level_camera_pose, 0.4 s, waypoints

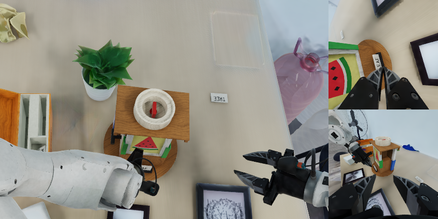R 377 937 365, -75 50 43, 49 0 87, 45. L 128 1103 390, 27 88 40, -29 47 -84, 0. Camera 1170, 17 87 47, 98 -19 0
R594734341425550543549500587045 L532776347527588540471547416000

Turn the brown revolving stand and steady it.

R594734341425550543549500587046 L530778347537583541513539409000
